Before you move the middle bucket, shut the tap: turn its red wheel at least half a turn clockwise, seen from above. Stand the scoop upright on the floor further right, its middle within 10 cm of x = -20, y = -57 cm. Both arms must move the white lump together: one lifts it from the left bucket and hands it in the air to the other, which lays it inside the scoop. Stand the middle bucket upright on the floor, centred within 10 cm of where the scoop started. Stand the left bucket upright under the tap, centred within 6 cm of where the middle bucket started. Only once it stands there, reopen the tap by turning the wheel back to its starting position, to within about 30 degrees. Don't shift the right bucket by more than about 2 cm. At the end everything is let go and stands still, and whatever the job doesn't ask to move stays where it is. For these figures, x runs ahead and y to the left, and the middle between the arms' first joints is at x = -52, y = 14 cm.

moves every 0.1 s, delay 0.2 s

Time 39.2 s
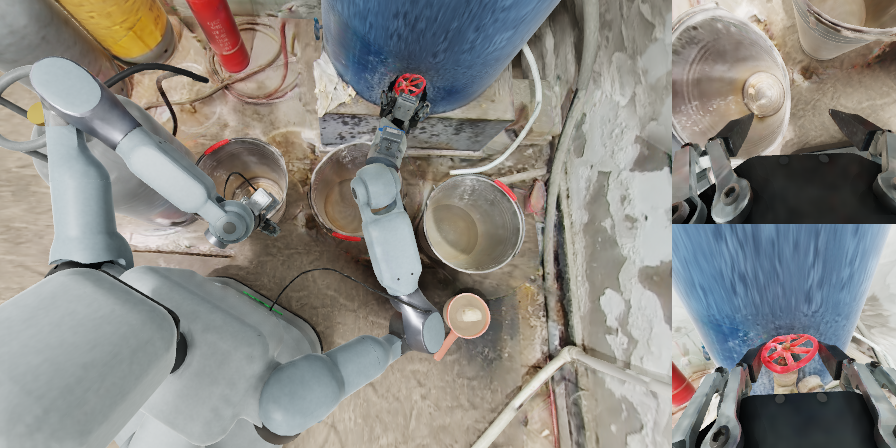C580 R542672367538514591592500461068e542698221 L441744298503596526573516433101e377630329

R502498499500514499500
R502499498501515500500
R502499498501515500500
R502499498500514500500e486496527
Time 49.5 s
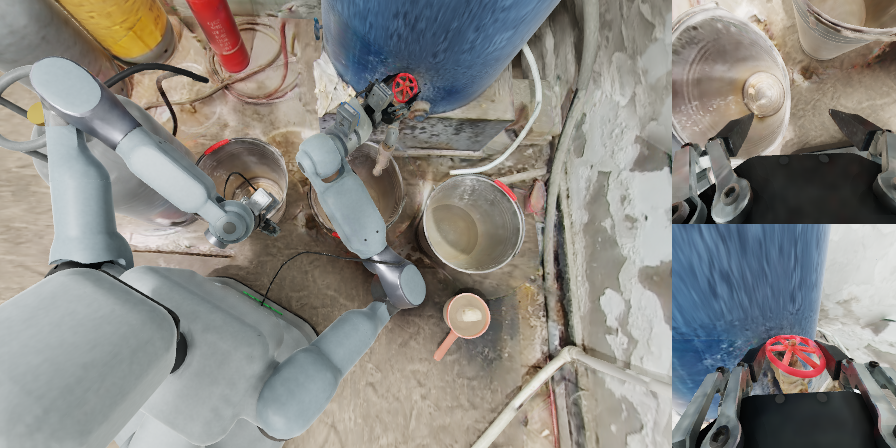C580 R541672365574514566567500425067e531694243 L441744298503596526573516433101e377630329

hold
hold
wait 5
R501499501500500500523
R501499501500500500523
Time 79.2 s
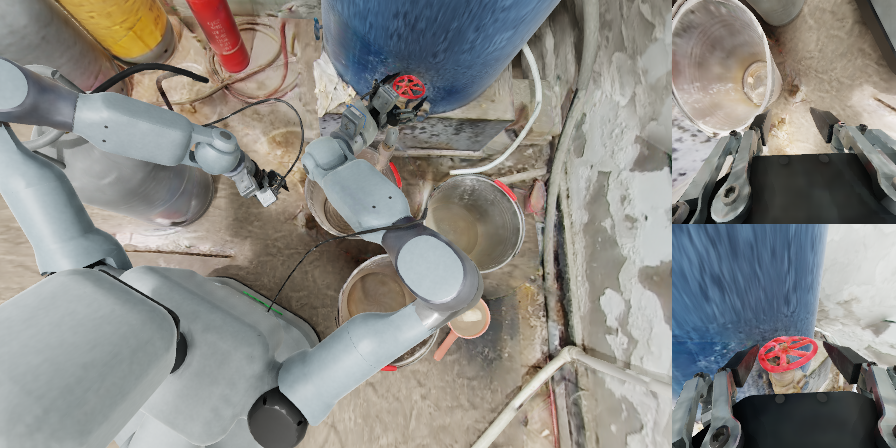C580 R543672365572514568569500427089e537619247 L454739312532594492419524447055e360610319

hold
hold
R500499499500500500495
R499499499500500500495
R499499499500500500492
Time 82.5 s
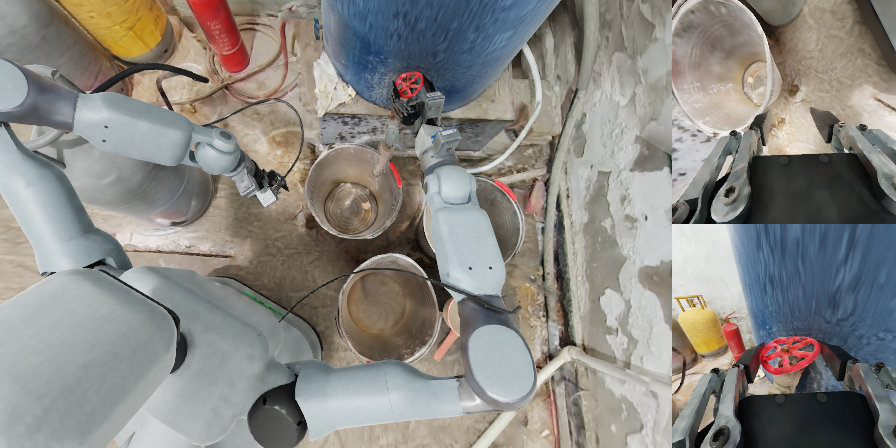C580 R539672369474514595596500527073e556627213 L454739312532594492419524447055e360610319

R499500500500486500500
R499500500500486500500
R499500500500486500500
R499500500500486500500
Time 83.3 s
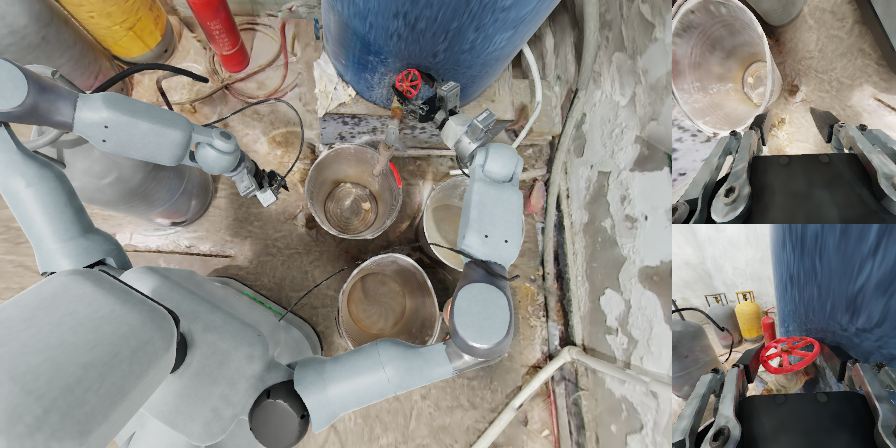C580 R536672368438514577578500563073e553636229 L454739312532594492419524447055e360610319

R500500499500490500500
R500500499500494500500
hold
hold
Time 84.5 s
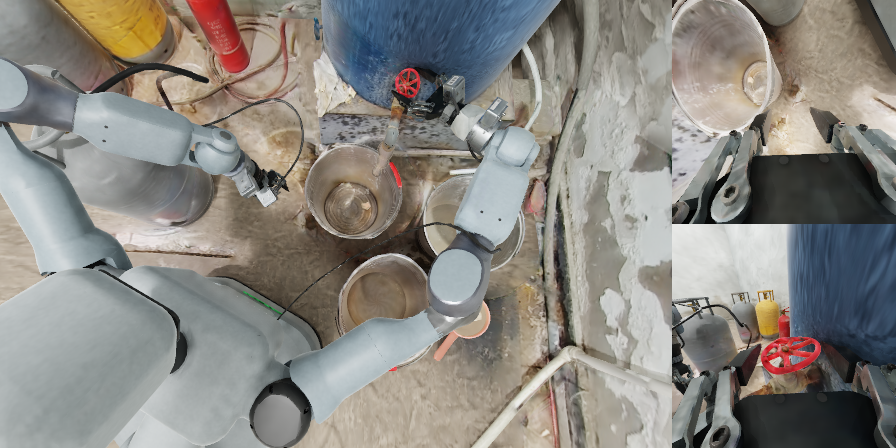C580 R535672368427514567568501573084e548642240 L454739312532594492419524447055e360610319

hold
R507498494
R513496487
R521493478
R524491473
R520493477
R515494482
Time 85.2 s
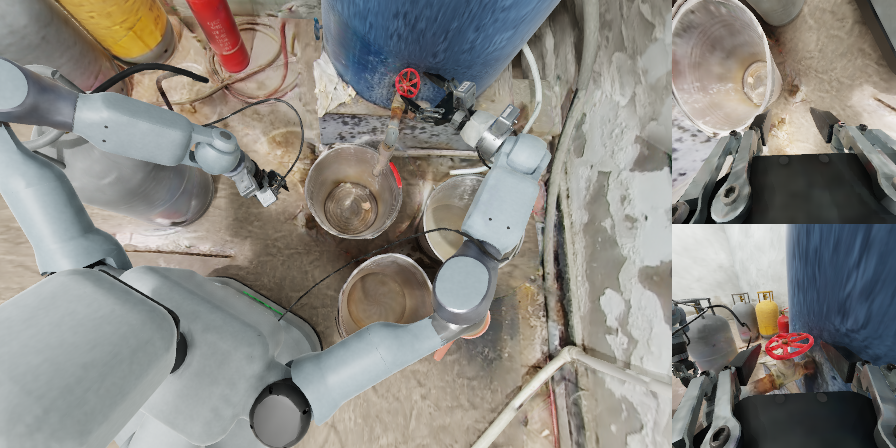C580 R543669361428513568568500573084e550642236 L454739312532594492419524447055e360610319

R506497491
R502499496
hold
R498500499
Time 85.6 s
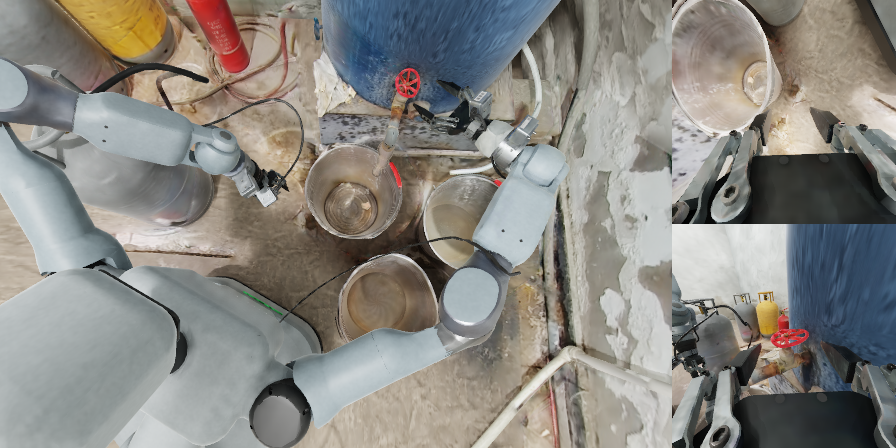C580 R547668356428513568569500573084e552641233 L454739312532594492419524447055e360610319

R498500499
R498500499
hold
hold
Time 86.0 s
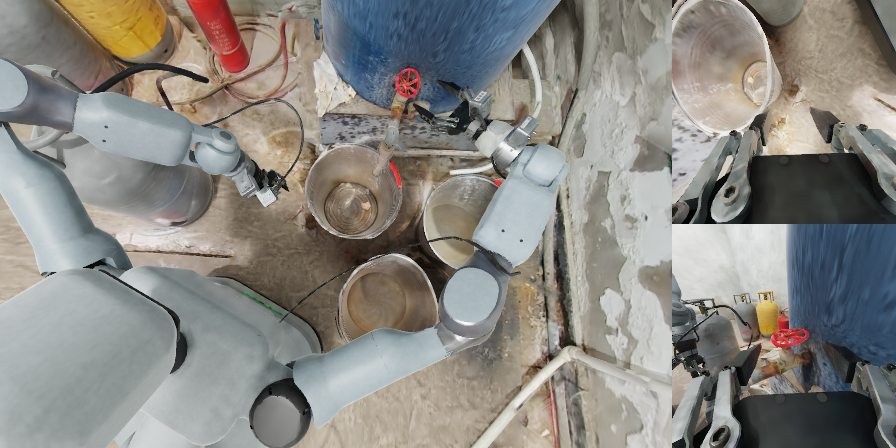C580 R547668356428514568568500573084e552641233 L454739312532594492419524447055e360610319

hold
hold
hold
hold
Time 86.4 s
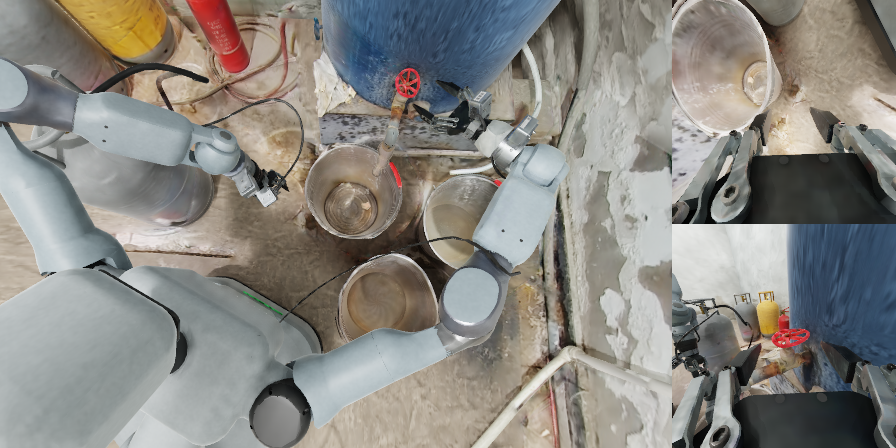C580 R547668356427514567568501573084e552641233 L454739312532594492419524447055e360610319

hold
hold
hold
hold
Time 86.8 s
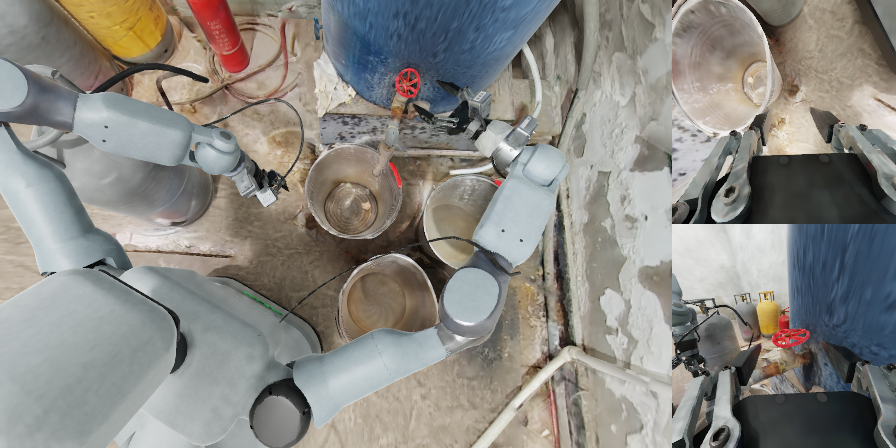C580 R547668356427514567568501573084e552641233 L454739312532594492419524447055e360610319

done
